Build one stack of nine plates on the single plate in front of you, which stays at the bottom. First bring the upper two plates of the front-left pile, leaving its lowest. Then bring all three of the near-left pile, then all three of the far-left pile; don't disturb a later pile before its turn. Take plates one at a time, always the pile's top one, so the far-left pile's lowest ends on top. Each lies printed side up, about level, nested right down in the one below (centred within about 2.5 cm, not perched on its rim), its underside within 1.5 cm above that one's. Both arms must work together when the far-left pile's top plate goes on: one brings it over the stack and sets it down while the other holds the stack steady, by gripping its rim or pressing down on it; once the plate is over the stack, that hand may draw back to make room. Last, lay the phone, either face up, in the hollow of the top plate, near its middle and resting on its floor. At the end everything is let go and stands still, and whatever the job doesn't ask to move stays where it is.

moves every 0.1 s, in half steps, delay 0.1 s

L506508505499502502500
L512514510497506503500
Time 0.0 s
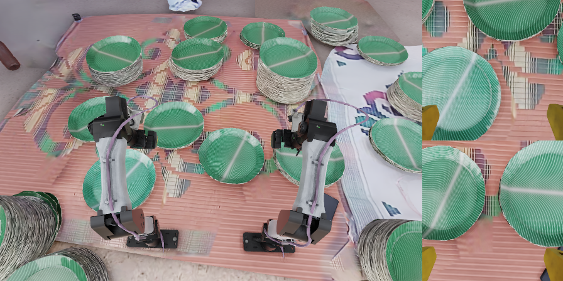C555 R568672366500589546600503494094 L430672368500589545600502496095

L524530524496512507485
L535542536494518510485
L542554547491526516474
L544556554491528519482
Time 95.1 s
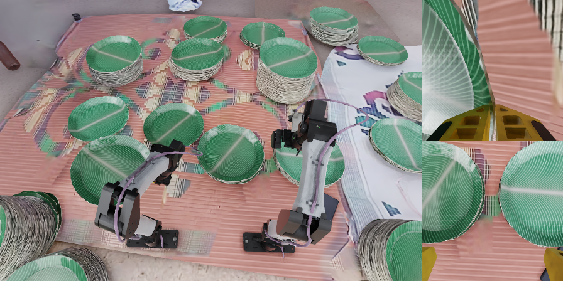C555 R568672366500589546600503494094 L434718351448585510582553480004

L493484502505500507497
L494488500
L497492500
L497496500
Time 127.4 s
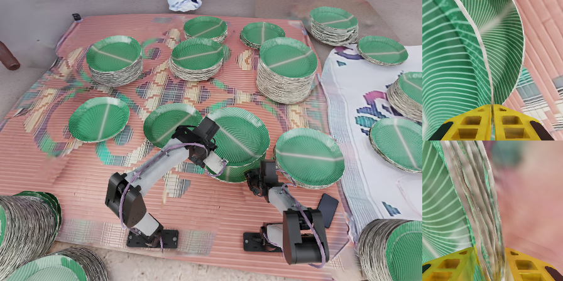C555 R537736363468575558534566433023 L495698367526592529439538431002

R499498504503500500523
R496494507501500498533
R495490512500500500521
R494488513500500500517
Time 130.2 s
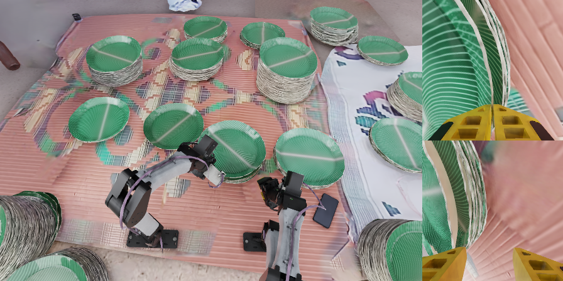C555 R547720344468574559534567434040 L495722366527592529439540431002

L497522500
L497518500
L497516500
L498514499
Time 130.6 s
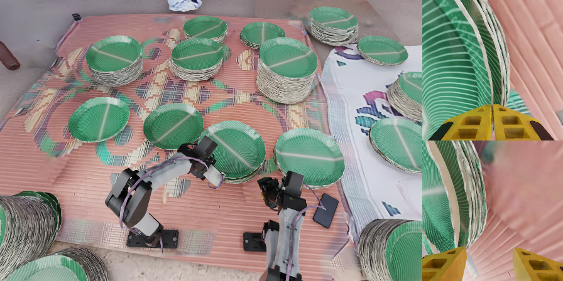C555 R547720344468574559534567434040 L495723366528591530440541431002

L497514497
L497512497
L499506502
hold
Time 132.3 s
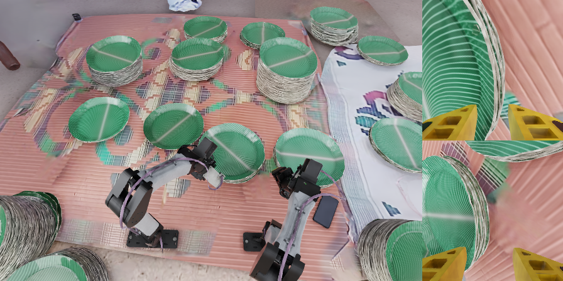C555 R565709349487579559549557434040 L494724365527592528439539431027

R572500481485486463500 L492416493501490498500
R570502474482484466500 L466426505501482498500
R571506467480482465500 L439442513499476502500
R570508462479482466500 L422454520497472503500
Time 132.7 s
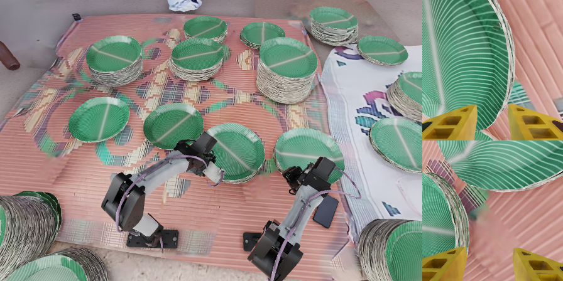C555 R579708347499584554559544432040 L492714366527591531443541429027

R565508456477480469500 L414460529499468502500
R559508450475480473500 L414466532502470501500
R557508446475480473500 L412472532502470501500
R537508458482482481500 L436476522502478501500
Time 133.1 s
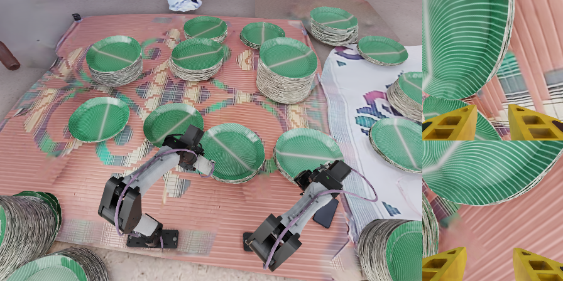C555 R590708340509588546568529432040 L479711372520592533456539419027

R535508456479480484508 L438476523503478500500
R539506455478480486508 L434474527503478500500
R550506445475482486500 L418474537503472500500
R534508458479484490500 L438474528503480500500
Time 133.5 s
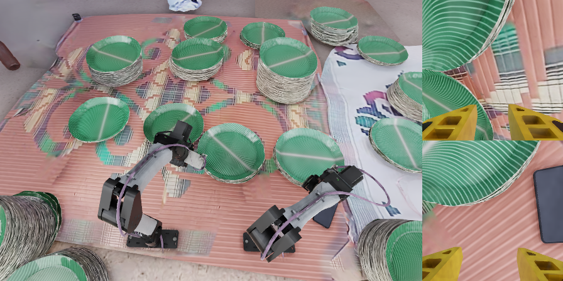C555 R598708334514591539573517434047 L468711376515592535467539414027

R534508461480482493506 L441480525503480500500
R540508460481482494506 L437488527500478500500
R555506455478482494500 L420490534500472500500
R537506466483484496500 L442490527500478500500
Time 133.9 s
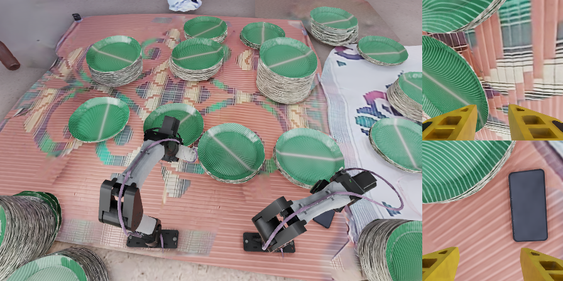C555 R605709329516593534577510437053 L459710380511592538477539411027

R531518477484484497500 L445488527500478500500
R531530479484484500500 L441486531502476501500
R545538478484486500500 L423486539502470501500
R544540483489490498506 L412490540502464501500
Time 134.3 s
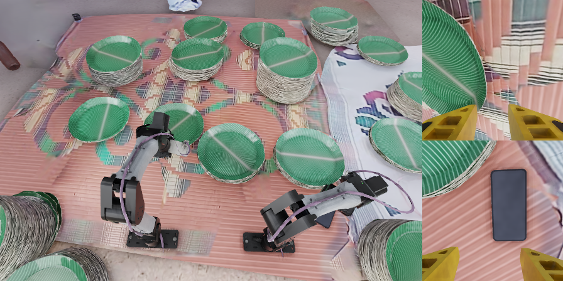C555 R613712324514595527581505441053 L448710386506592539490539409027

R533538489494492495506 L412490540500464500500
R522536493498494496500 L415488540502464501500
R510532495 L416486541502462501500
R500530494 L415488540502462501500
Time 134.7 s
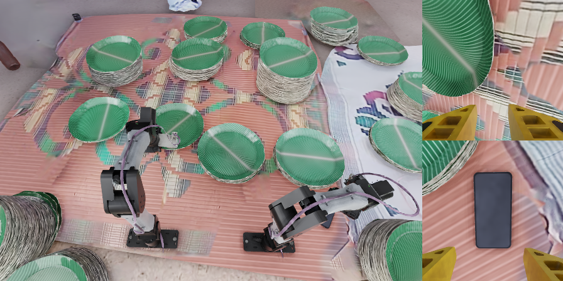C555 R618716323517595526582501442059 L434710392499592539505539408027

R494522498496496505500 L413490539502462501500
R491518498498498506500 L410490536500462500500
R487518497498498506500 L410490536500462500500
R487518497498498506500 L410490536500462500500
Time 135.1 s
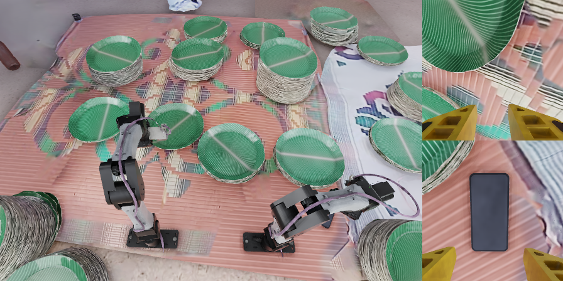C555 R619716323518595526582500443059 L421710399492592539522539411027

R489516498498498506500 L436492522499470502500
R493510499 L438494520497472500500
R496506499 L432494520497470500500
R496502499 L416492530498466499500
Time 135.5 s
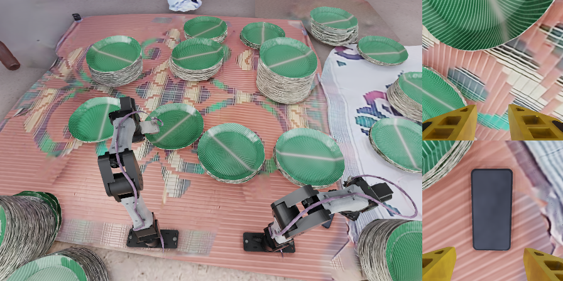C555 R618718323516595525583502444059 L411709405487592538533540414027

R496502499 L429494518497470500500
L433498516497472500500
L432498518497472500500
L418498527497468500500
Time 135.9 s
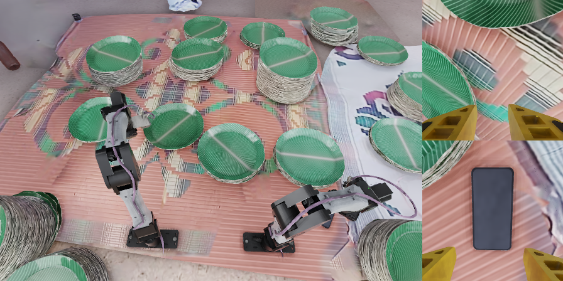C555 R618718323515596525583502444059 L401709410482592536543540419027

L430500516497472500500
L433508513497474500500
L436516513496474499500
L424520524496472499500
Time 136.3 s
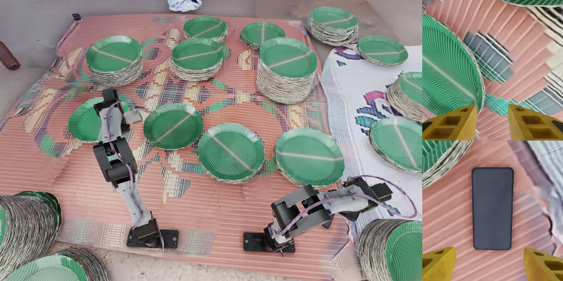C555 R618718323515596525583502444059 L390710415478591534552541425027

L436518513496476499500
L448526502494482500500
L462528498494488500500
L464528505497490500500
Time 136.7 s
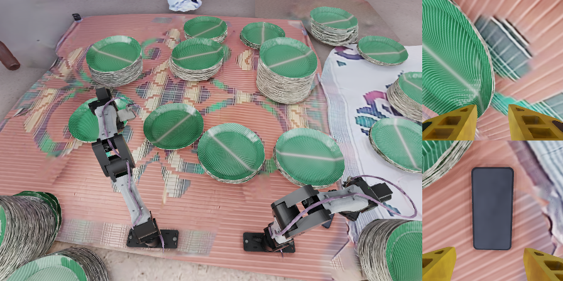C555 R618718323515596525583502444059 L382714418475592531558540429027

L462528507499492502500
L466520505500492500500
L471512506502494501500
L478508507503496503500
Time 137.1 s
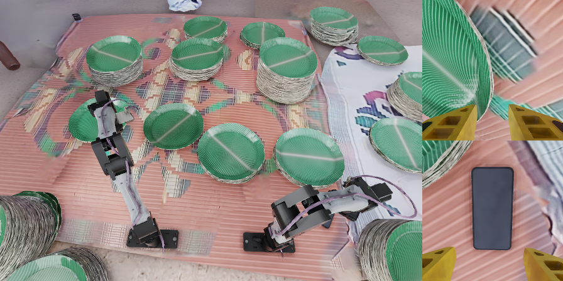C555 R618718323515596525583502444059 L379720418476593528560538429027

L481510507
L482514506
L483522501
L483528498
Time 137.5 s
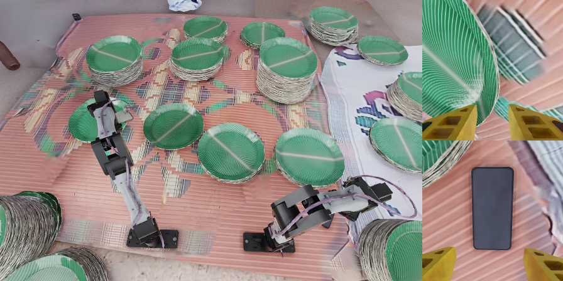C555 R618718323515596525583502444059 L377720420474592531560540431027

L485528495
L487522497
L488516495
L491514495
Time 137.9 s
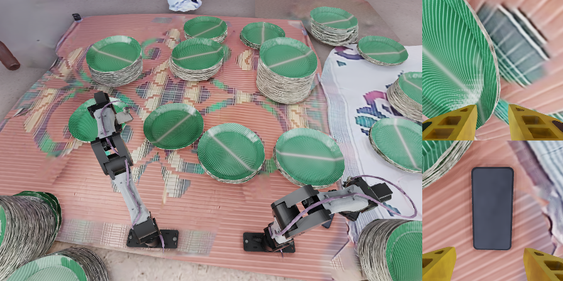C555 R618718323515596525583502444059 L377722420474592531560540431027

L490514494
L490514494
L492512493
L494508495
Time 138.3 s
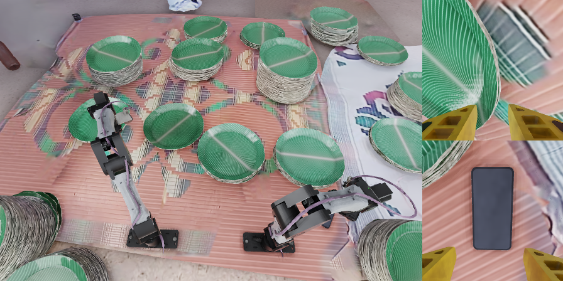C555 R618718323515596525583502444059 L376723420474592530561540431027

hold
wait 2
L499514502
L498530506
L495542509
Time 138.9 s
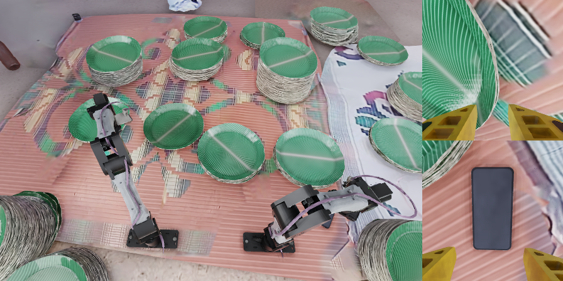C555 R618718323515596525583502444059 L375725420474592529561539431027

L492544512500498500500
L490534512
L490522512
L491514511
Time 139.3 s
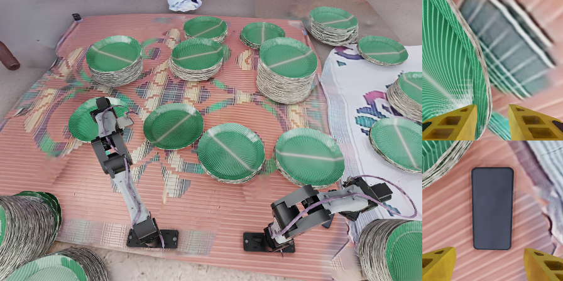C555 R618718323515596525583502444059 L375732421475593528561538431027

L491512511
L492514509
L493512508
L493506508
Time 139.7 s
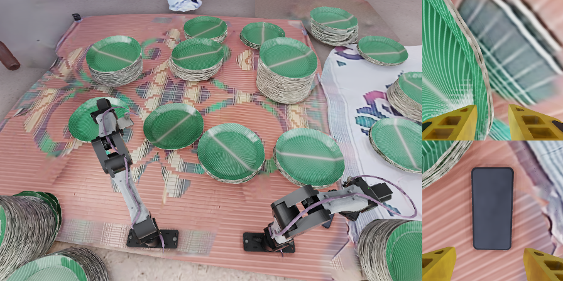C555 R618718323515596525583502444059 L374735422475593528561538431027

L492502506
L492500506
L492502506
L493500508
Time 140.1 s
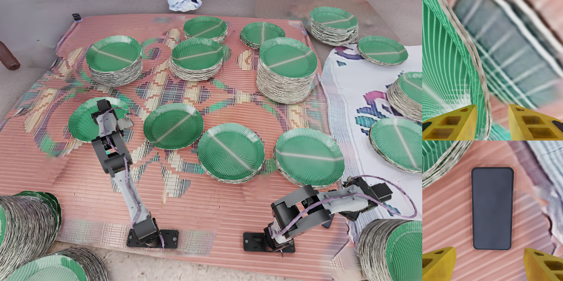C555 R618718323515596525583502444059 L374736422475593528562538431027

L495498506
L496498505
L498494506
L498494506
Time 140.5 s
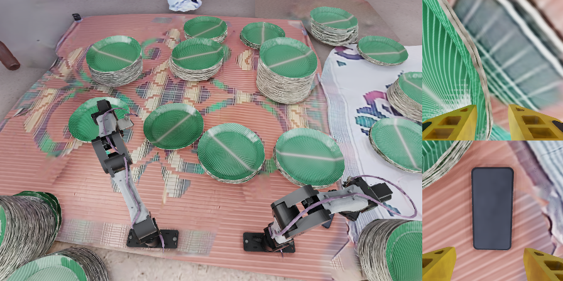C555 R618718323515596525583502444059 L373737422475592528562538431027

L496494505
L496494505
L496494505
L498494506
L498494506
L497494503
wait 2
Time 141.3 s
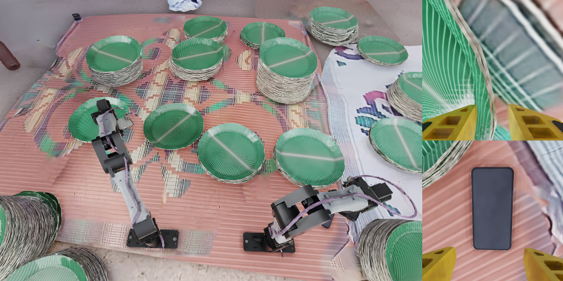C555 R618718323515596525583502444059 L373736422474592529562539431027

hold
L500496500
L501494498
L501494498
L501494498
L501494498
L501494498
L501494498
L501494498
L501496498
L501496498
L501496498
L501496498
L501496498
L501496498
L501496498
L501494498
L501494498
L501494498
L501494498
L500494500
L500494500
L500494500
L500494500
L500494500
hold
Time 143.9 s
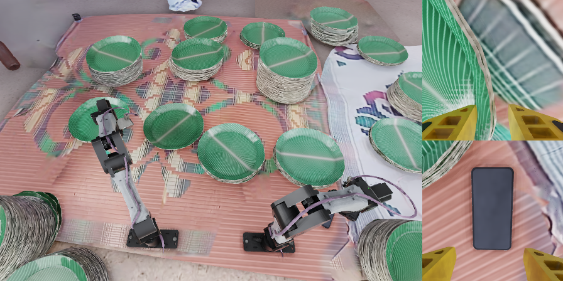C555 R618718323515596525583502444059 L373735422474592529562539431027

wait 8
L500506500
L499506502
L499506502
L499506502
L499506502
L500506500
L500506500
L499506502
L499506502
L499506502
L500506500
L499506502
L500506500
L500506500
L500506500
L499506502
L499508502
L499508502
L500508500
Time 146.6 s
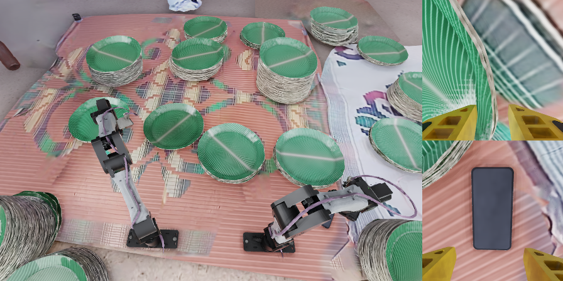C555 R618718323515596525583502444059 L373735423474592529561539432027

L500508500
L500508500
L501508498
L501508498
L501508498
L501508498
L501506498
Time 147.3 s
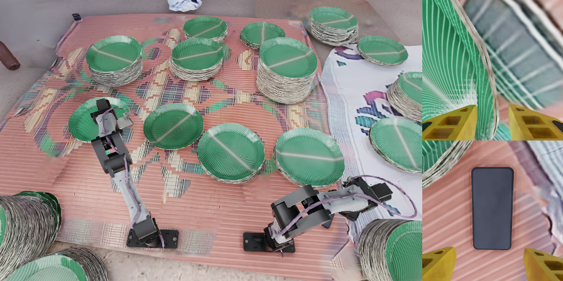C555 R618718323515596525583502444059 L373735423474592529561539432027

hold
hold
hold
L500500500499498502472
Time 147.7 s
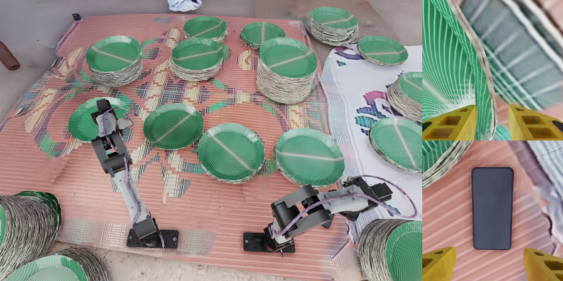C555 R618718323515596525583502444059 L373736423474592529562539432027

L500500500499498502472
L500500500500498500491
hold
hold
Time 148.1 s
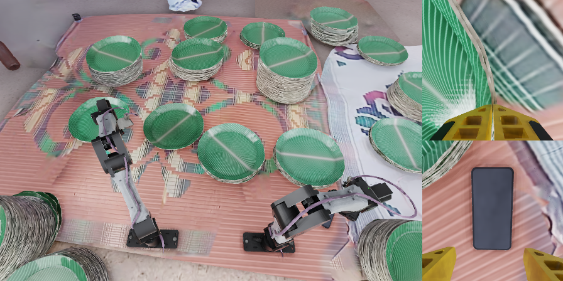C555 R618718323515596525583502444059 L373736423474592529562539432001

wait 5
L502500501500500500522
L502500501500500500522
L500500500500500500514
L500500500
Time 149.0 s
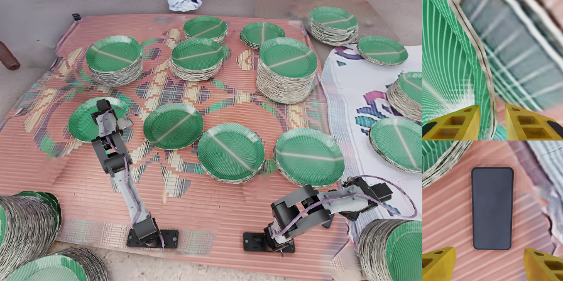C555 R618718323515596525583502444059 L373736422474592529562539432022

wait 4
L500496500
L500494500
L500494500
L500494500
L500494500
L500494500
L500494500
L500494500
L500494500
L500494500
L500494500
L500494500
L501494498
L500494500
L500494500
L500494500
L500494500
L500492500
L502492501
L500494500
L500492500
L500492500
L500494500
L500494500
hold
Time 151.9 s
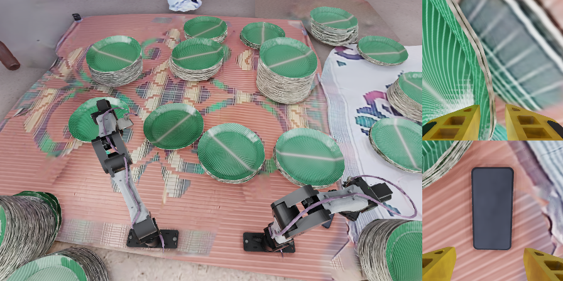C555 R618718323515596525583502444059 L373736422474592529562539432022

hold
hold
hold
hold
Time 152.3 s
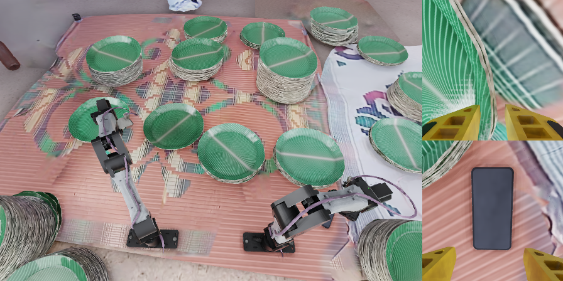C555 R618718323515596525583502444059 L373735422474592529562539432022

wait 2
L499504502
L497506503
L499506504
L499506504
L499506504
L497506503
L497506503
L497506503
L499506504
L500506503
L499506502
L499506502
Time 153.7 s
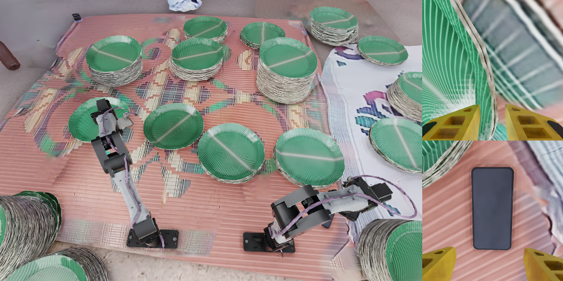C555 R618718323515596525583502444059 L373735423473592529562540433022

L500506500
L500506500
L500506500
L500508500
L500508500
L500508500
L500508500
L500508500
L500508500
L500504500
hold
